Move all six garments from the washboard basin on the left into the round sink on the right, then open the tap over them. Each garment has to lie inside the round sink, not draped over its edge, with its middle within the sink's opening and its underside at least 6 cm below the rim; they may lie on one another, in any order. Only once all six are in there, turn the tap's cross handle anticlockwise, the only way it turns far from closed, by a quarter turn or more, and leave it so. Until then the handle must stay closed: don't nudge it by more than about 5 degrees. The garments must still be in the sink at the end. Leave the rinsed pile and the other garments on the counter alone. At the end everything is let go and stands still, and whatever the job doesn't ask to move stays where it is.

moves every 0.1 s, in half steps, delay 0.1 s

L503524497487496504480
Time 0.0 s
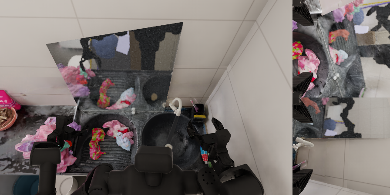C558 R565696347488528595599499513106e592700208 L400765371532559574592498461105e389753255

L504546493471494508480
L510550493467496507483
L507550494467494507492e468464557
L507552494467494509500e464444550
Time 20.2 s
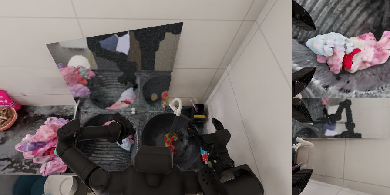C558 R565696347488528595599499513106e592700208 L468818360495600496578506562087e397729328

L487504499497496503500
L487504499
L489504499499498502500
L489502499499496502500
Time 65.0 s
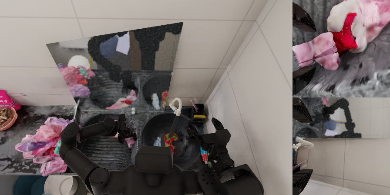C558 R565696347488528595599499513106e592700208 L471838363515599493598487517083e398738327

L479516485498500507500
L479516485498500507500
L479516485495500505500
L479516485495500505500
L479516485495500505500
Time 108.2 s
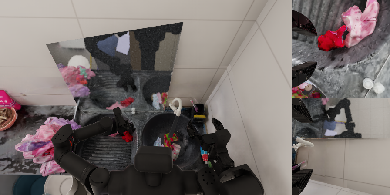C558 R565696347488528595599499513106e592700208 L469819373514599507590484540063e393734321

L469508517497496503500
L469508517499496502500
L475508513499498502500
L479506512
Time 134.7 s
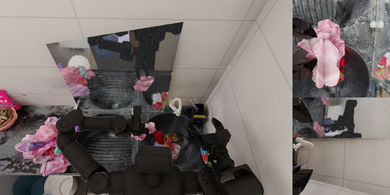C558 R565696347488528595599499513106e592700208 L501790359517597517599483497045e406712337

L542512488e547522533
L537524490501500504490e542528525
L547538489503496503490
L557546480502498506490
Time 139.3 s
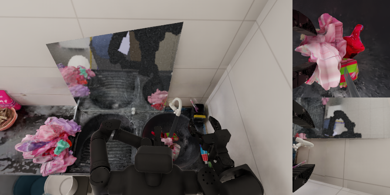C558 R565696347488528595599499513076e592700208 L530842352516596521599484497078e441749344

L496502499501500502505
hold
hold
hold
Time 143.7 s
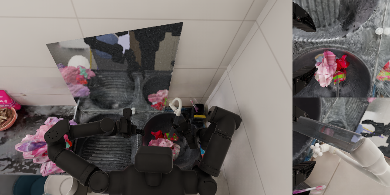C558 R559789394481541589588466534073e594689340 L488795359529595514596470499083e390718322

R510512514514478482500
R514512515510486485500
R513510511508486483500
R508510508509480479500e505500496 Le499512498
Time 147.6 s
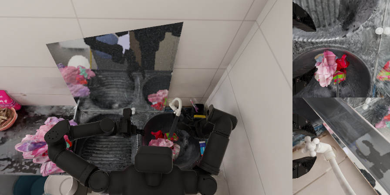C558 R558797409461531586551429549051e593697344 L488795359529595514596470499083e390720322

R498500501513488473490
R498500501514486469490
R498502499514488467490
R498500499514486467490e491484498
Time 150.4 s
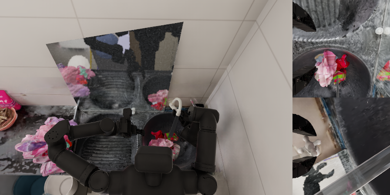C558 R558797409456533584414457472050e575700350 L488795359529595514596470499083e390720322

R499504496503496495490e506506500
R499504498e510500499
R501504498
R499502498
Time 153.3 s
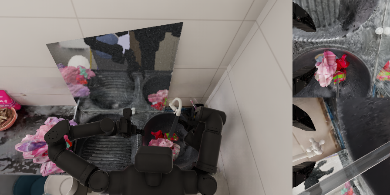C558 R563794400455533583415456471075e583698347 L488795359529595514596470499083e390720322

R506496486497502503500
R506494486497502505500
R507496488
R505500495
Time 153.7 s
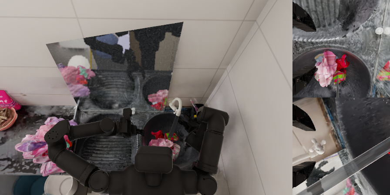C558 R564793398455533583416454473075e585697347 L488795359529595514596470499083e390720322

hold
hold
hold
hold
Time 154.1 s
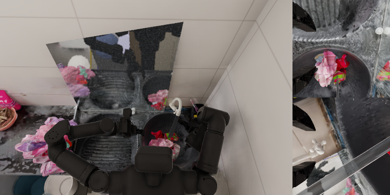C558 R564793397455533583416453473075e586696346 L488795359529595514596470499083e390720322

hold
hold
hold
hold
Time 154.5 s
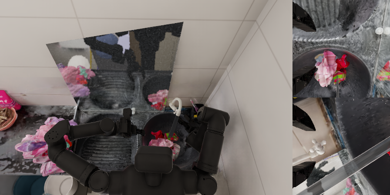C558 R564793397455533583416453473075e586696346 L488795359529595514596470499083e390720322

hold
hold
hold
hold
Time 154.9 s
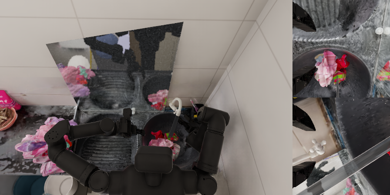C558 R564793397455533583416453473075e586696346 L488795359529595514596470499083e390720322

done
